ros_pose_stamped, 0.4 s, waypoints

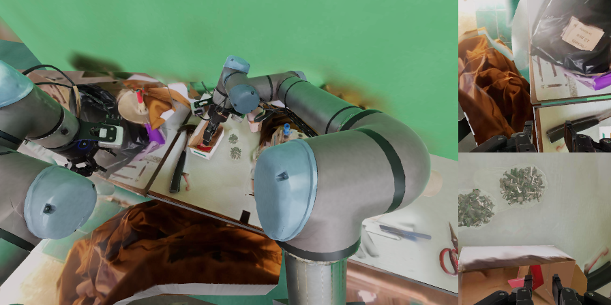R 618 60 62, -28 38 -88, -87 30 40, 27. L 427 302 264, 17 0 -99, 88 -46 15, 40. Camera 144 -5 756, 51 -2 -86, -4 -100 0
right_pose: {position: {x: 0.6178, y: 0.0603, z: 0.0618}, orientation: {x: 0.540, y: -0.806, z: -0.243, w: 0.011}}
right_gripper: {position: 0.0267}
left_pose: {position: {x: 0.4272, y: 0.3017, z: 0.2636}, orientation: {x: 0.850, y: 0.520, z: 0.073, w: 0.043}}
left_gripper: {position: 0.0398}

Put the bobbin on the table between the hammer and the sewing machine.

right_pose: {position: {x: 0.6176, y: 0.0613, z: 0.0637}, orientation: {x: 0.541, y: -0.805, z: -0.245, w: 0.009}}
right_gripper: {position: 0.0262}
left_pose: {position: {x: 0.4272, y: 0.3016, z: 0.2637}, orientation: {x: 0.850, y: 0.520, z: 0.074, w: 0.042}}
left_gripper: {position: 0.0393}
